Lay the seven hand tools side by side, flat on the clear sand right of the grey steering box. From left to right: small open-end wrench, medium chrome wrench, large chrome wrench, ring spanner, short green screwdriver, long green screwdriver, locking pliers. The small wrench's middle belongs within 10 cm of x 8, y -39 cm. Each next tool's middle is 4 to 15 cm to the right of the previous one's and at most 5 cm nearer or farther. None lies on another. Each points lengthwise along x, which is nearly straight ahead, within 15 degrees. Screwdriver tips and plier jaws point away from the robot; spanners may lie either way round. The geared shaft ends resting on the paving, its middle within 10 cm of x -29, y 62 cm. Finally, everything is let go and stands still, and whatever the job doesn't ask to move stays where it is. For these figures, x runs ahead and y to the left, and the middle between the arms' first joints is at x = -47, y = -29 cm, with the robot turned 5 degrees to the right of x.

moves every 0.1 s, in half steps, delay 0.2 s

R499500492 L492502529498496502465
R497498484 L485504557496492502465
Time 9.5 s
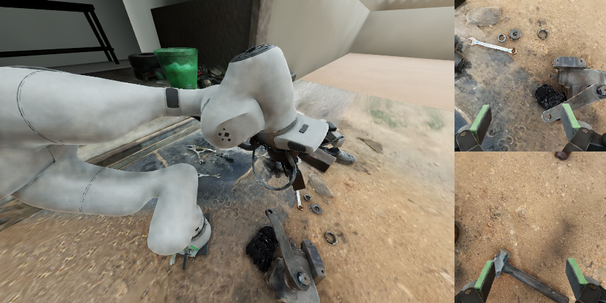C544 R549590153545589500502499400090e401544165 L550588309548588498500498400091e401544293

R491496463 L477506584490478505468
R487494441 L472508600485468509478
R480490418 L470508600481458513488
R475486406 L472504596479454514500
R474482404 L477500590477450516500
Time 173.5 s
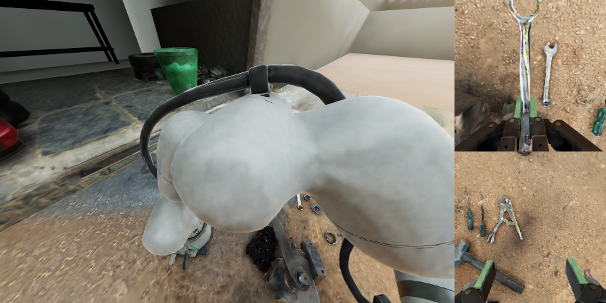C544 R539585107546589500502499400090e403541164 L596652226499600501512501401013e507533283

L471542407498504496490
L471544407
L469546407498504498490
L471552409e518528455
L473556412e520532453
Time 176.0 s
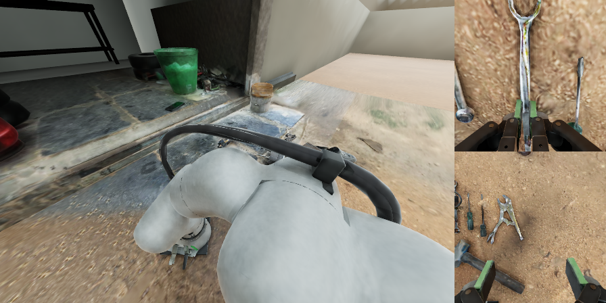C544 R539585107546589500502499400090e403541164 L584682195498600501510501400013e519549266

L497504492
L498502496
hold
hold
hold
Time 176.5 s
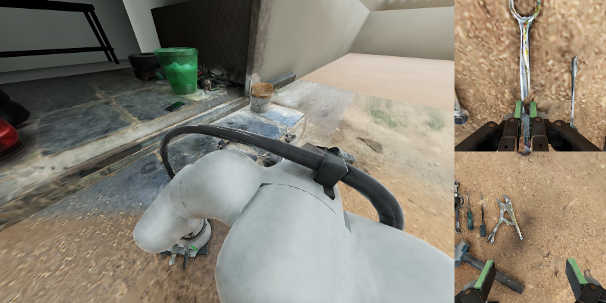C544 R539585107546589500502499400090e403541164 L584682194500600500509500400013e519549265

L498504502500500500518
L498506502500500500518
L498506502500500500518
L498504504500500500510
L497472508
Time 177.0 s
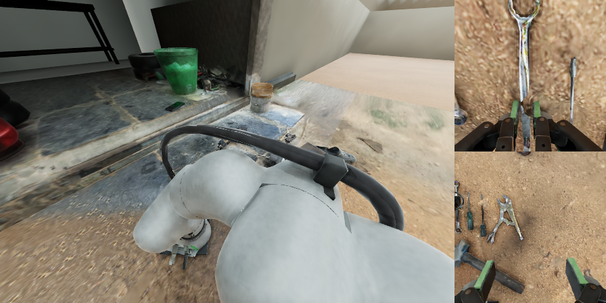C544 R539585107546589500502499400090e403541164 L584683193500600500509500400030e519549265

L497440510
L496418530
L490404549
L478404576502500504511
L467410592503502508511
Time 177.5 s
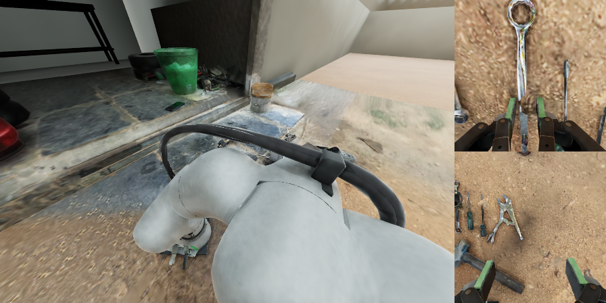C544 R539585107546589500502499400090e403541164 L587675194504600499510498401032e516545268

L460418601503504510509
L456424605503506510500
L454428603501506508500
L454430603501506508500
L451424616501506508500
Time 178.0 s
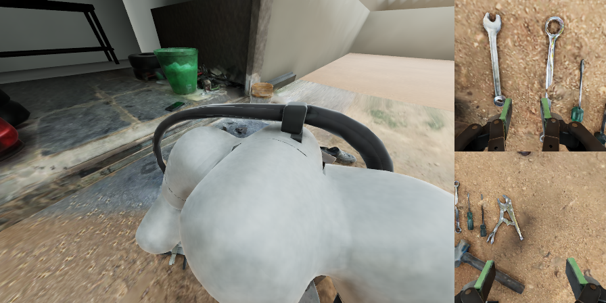C544 R539585107546589500502499400090e403541164 L587663209504600499511499401042e508535276

L450416628501506508500
L450418628501506508500
L448424620503506508500
L447432610504508506500
L448438600502508506500
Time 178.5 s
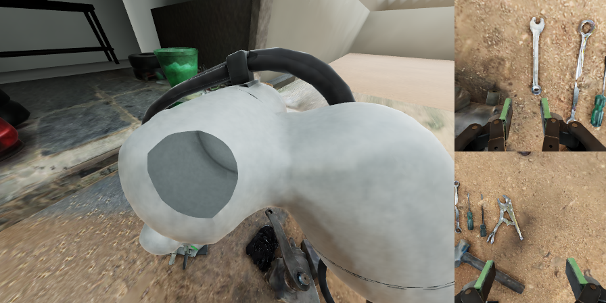C544 R539585107546589500502499400090e403541164 L585651229503600499510499401042e496526283

L450442598501508508500
L452444598499506508500
L454444601499506508500
L454444601500506506500
L454446599500506506500
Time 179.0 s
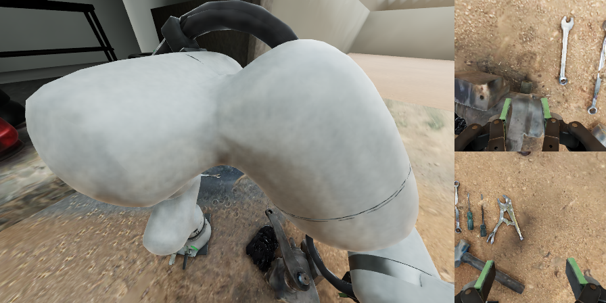C544 R539585107546589500502499400090e403541164 L583643244503600500509500400042e485521287

L450448596500506506500
L448448594499506508500
L448450594499508508500
L447452592497508508500
L445456592497506508500
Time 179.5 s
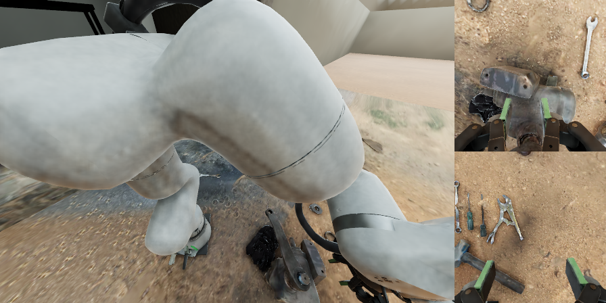C544 R539585107546589500502499400090e403541164 L581634261503600501508501400042e474518289

L443458590496506506500
L441460590496506506500
L437462587496506506500
L437464585495508508500
L433466583495508508500
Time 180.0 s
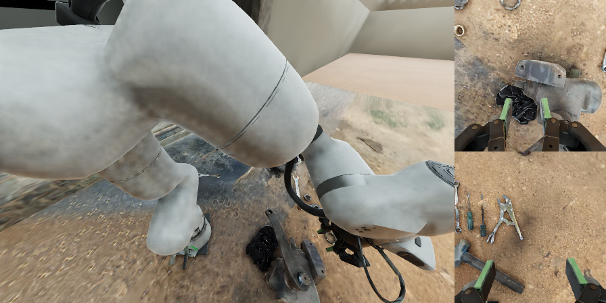C544 R539585107546589500502499400090e403541164 L576626281503600502507502400042e463517291

L431470583496508506500
L429472583496506506500
L425476582496506506500
L423478582496508506500
L423482580498508506500
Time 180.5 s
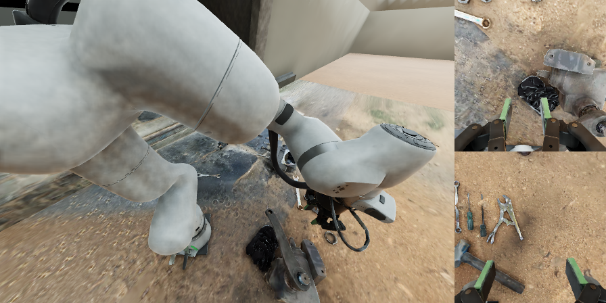C544 R539585107546589500502499400090e403541164 L570622298503600501507501400042e454517293

L419486580498508506500
L415490580500508506500
L413492579500508506500
L410496575500510506500
L408500573498510504500
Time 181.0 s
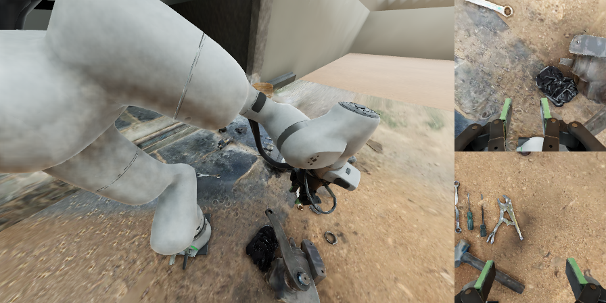C544 R539585107546589500502499400090e403541164 L561620312502600501506500400042e447518293

L406502571498510504500
L402508566498508504500
L401510562498508504500
L401514558498508506500
L399516554498510504500
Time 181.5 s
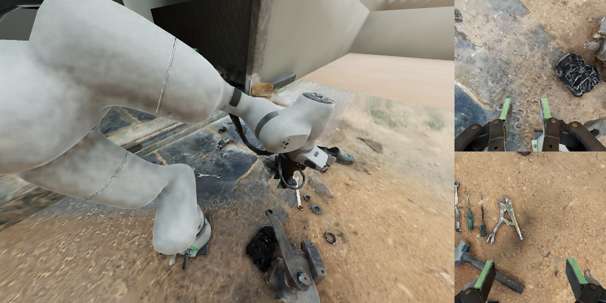C544 R539585107546589500502499400090e403541164 L550621327502600501505501400042e439520292

L400520552498510504500
L400520550498508504500
L400522548498508504500
L400522548498508502500
L402524546498510502500
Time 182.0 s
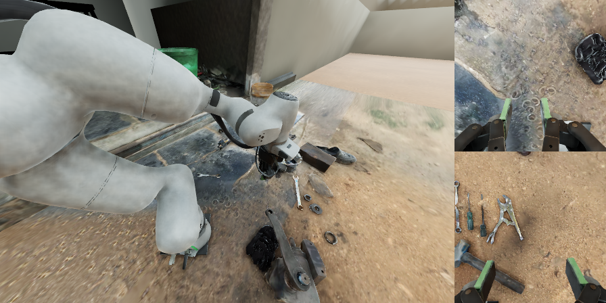C544 R539585107546589500502499400090e403541164 L535625340501600501504501400042e431523290

L402524546498510502500
L404526545498508500500
L406526543498508500500
L408526543498508500500
L410528541498508498500
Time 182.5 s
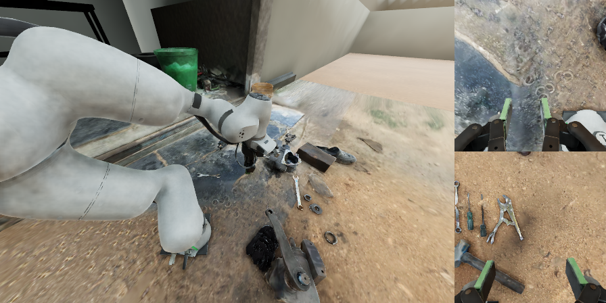C544 R539585107546589500502499400090e403541164 L520630351500600500503500400042e426526287

L412528541498510498500
L411530537498510498500
L409530535498508498500
L409530533500508498500
L407530529500508498500
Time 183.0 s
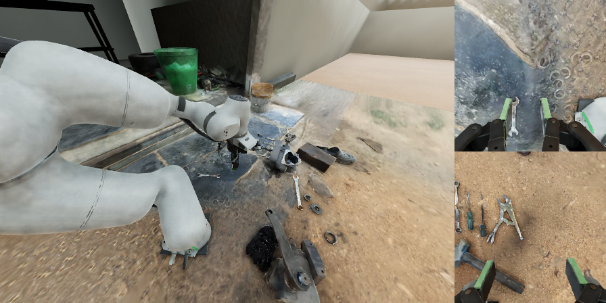C544 R539585107546589500502499400090e403541164 L503635362499600500502500400042e423528283

L408530525500508498500
L406532517498508498500
L407532513498508498500e477522462
L407536507498508498500e479522464
L411540503498508496500
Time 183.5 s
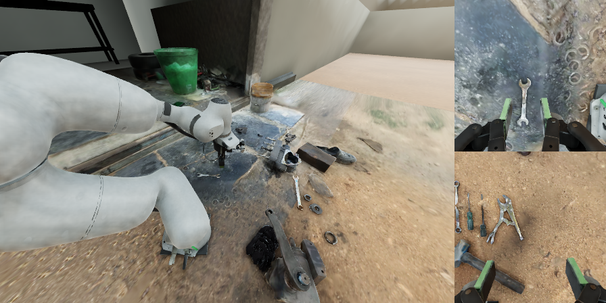C544 R539585107546589500502499400090e403541164 L486641368499600500501500400042e422529280

L438530497498508496500
L448532494500508496500
L456534495500508498500
L458536495500508498500
L464532493498506500500
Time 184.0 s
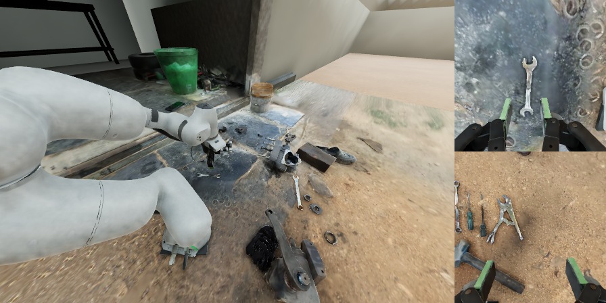C544 R539585107546589500502499400090e403541164 L476647370500600501501501400042e421530278

L471532492498506500500
L477532492498506500500e503496508
L481532492498508502500e503496512
L483530493498506502500
L491526491496506500500
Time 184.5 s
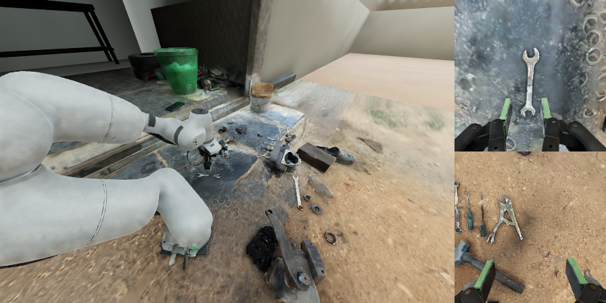C544 R539585107546589500502499400090e403541164 L471652371500600501501501400042e421529278

L493524493496506500500
L493524493496506500500
L493522493498508502500
L495516492498508502500
L495510492498508502500e498500506
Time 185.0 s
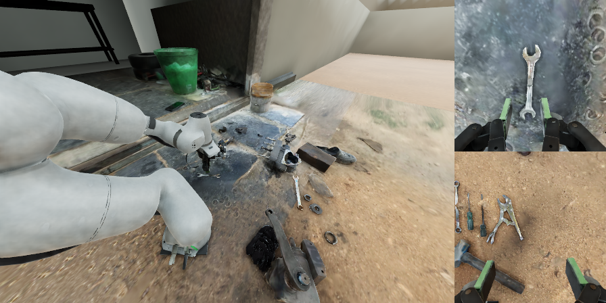C544 R539585107546589500502499400090e403541164 L470656371501600501501501400042e422529281

L497506492498508500500
L499504492498506500500
L499504492498506500500
L499502492
L498502494
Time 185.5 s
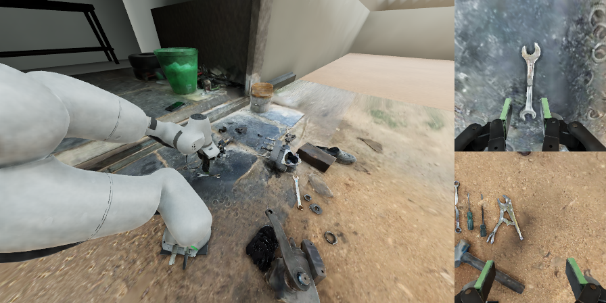C544 R539585107546589500502499400090e403541164 L469657370500600501499501400042e423528282

L498500496
hold
hold
hold
hold
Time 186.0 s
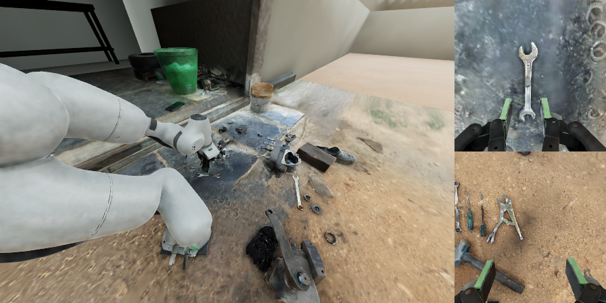C544 R539585107546589500502499400090e403541164 L469657370500600500497500400042e422528282

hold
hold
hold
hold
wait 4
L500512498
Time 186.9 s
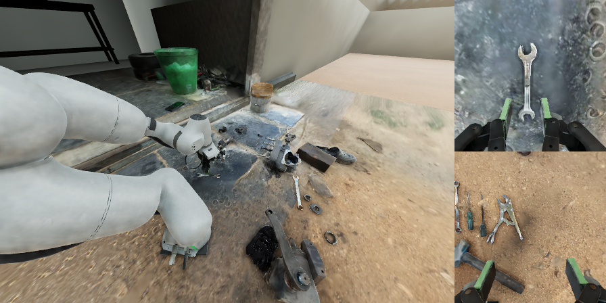C544 R539585107546589500502499400090e403541164 L469657370500600500497500400042e422528282

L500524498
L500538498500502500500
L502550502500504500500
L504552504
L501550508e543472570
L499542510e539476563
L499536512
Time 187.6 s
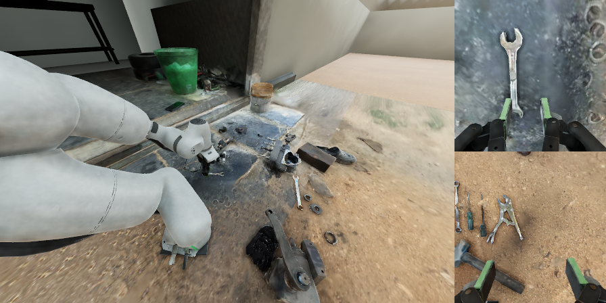C544 R539585107546589500502499400090e403541164 L469664368501600498495498400042e424527287

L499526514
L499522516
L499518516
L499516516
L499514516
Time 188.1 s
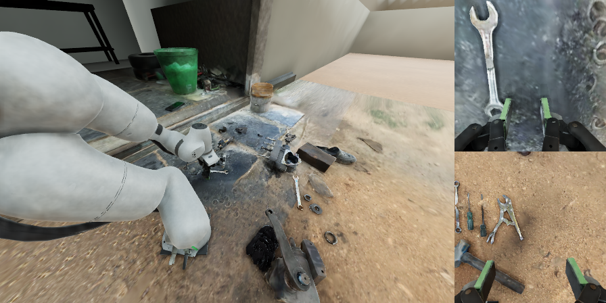C544 R539585107546589500502499400090e403541164 L469668367501600498494498400042e427525293

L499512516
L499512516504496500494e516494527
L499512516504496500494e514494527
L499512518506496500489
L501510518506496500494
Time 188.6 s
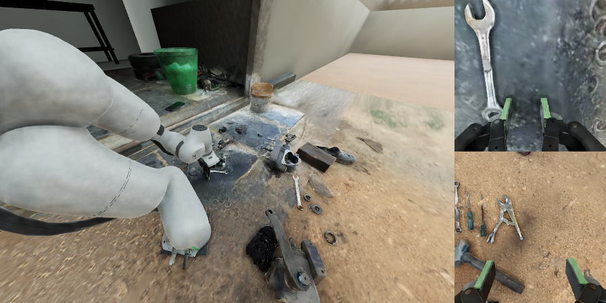C544 R539585107546589500502499400090e403541164 L469670367501600497493497400035e428524295

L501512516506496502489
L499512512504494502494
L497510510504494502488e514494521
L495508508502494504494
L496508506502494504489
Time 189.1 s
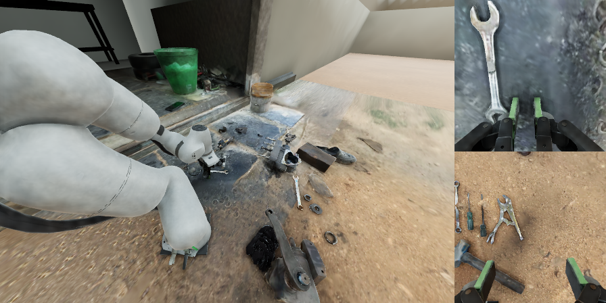C544 R539585107546589500502499400090e403541164 L470670369502600499493499400022e428524296

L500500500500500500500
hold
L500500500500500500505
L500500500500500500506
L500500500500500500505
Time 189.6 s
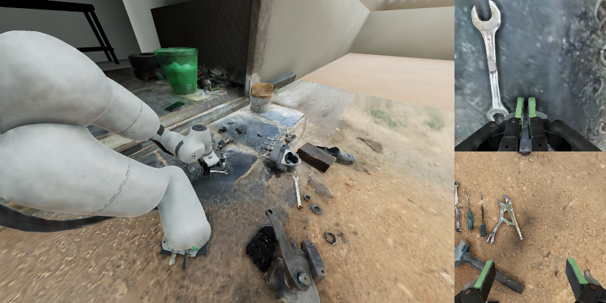C544 R539585107546589500502499400090e403541164 L470670369502600499493499400014e427524296

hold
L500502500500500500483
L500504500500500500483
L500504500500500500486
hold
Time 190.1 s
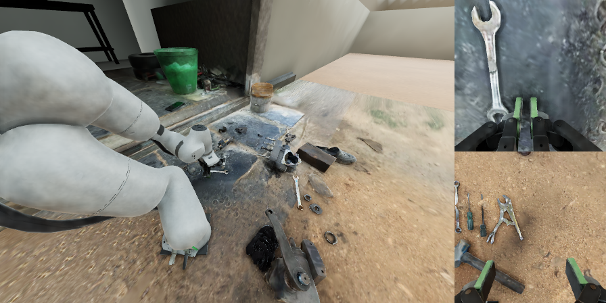C544 R539585107546589500502499400090e403541164 L470670369502600499493499400002e427525296

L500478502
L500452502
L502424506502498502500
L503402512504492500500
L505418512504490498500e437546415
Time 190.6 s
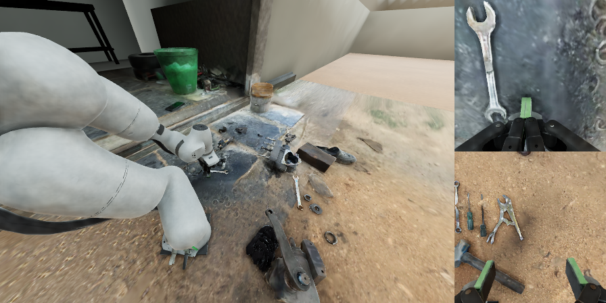C544 R539585107546589500502499400090e403541164 L469667368499600498491498400000e424526293

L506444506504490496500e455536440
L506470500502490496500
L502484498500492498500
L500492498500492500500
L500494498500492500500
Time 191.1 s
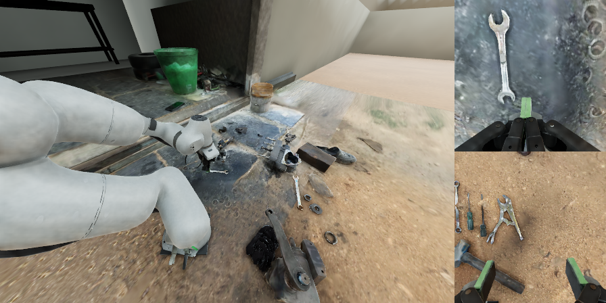C544 R539585107546589500502499400090e403541164 L470657369501600500492500400000e416532283

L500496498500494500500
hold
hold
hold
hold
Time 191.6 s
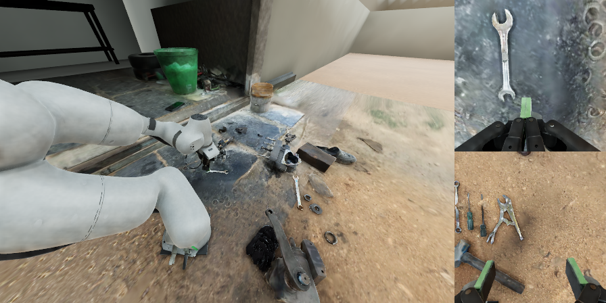C544 R539585107546589500502499400090e403541164 L470657369500600500495500400000e416532282

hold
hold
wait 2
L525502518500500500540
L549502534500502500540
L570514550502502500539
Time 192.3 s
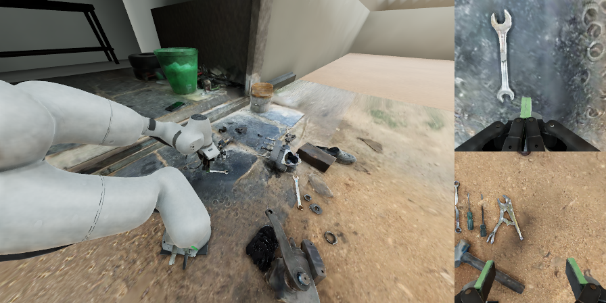C544 R539585107546589500502499400090e403541164 L470657369501600499496499400002e417531284

L577528562502504504530
L552532554502502506520
L524530546501502508511
L505536539503500508500
L497542532
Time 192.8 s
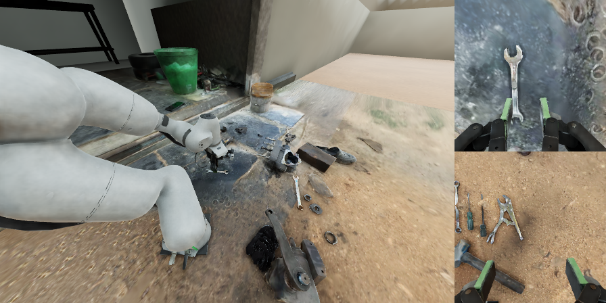C544 R539585107546589500502499400090e403541164 L482659373501600499494499400042e423527296

L498544526e550482558
L498544522e550486556
L498536522
L498530524
L496524526506502502500
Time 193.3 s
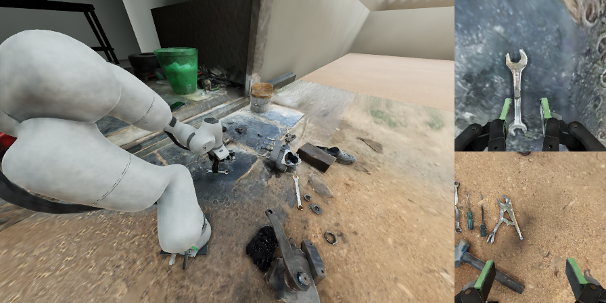C544 R539585107546589500502499400090e403541164 L482666374501600497495497400042e430524304

L498520526506502502500
L498518524506502502500
L498514524
L498512524
L498510524
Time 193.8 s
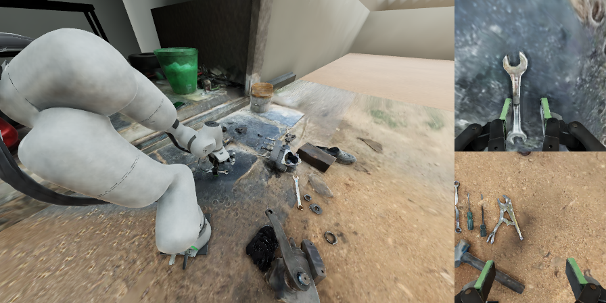C544 R539585107546589500502499400090e403541164 L482669374501600498495498400042e434523308

L498510524504502500494
L498510524504502500494
L498510524504502500489
L496506520506502500494e509500515
L496506520506504502489e509500515
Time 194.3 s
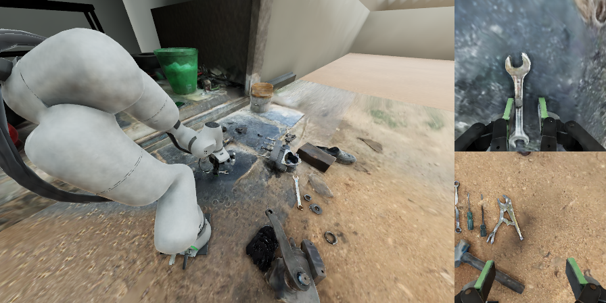C544 R539585107546589500502499400090e403541164 L483670374501600498496498400035e435523309

L500500500500500500500
hold
L498486498500500500505
L498488500500500500506
L500490500e485504491
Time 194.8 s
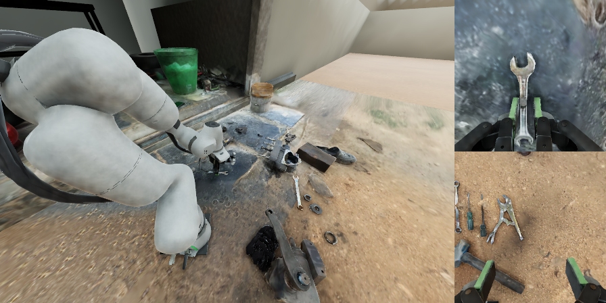C544 R539585107546589500502499400090e403541164 L483669374501600497495497400027e434523308

L500494502
L500496502
L498496502
L498498502
L498498504
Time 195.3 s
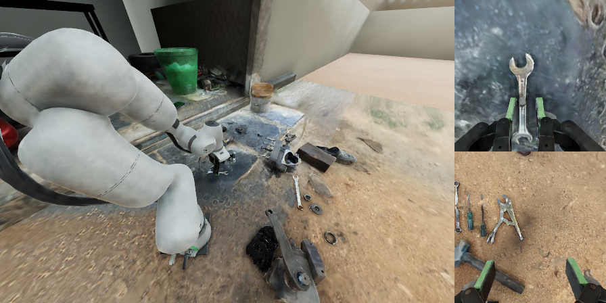C544 R539585107546589500502499400090e403541164 L483668374501600497495497400030e433523307

L498498504
L498498504
L498498504
L498498504
L498500504
L498500504
hold
L495500508504500502495
L491502511506502502495
L493504511
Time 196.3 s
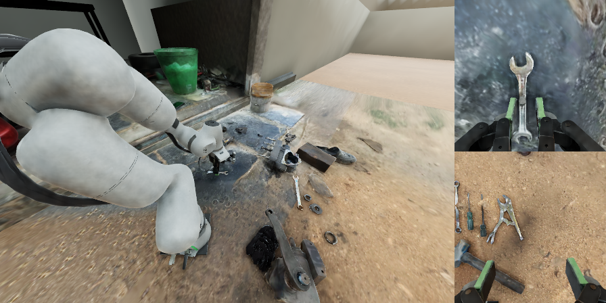C544 R539585107546589500502499400090e403541164 L483668374501600498495498400028e432523307

L495506508
L499510508
L500512506
L502512506
L501510508
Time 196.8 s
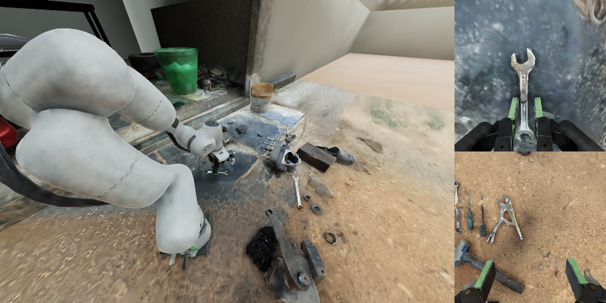C544 R539585107546589500502499400090e403541164 L482668374500600498495498400025e433523307

L504510506e511498513
L504508506
L506508506
L508506505
L506506502
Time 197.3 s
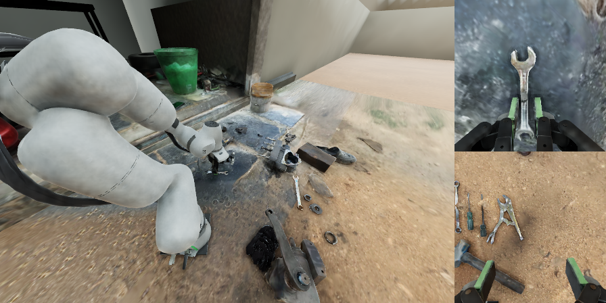C544 R539585107546589500502499400090e403541164 L481669375500600499495499400025e433523307

L502504502
hold
hold
hold
hold
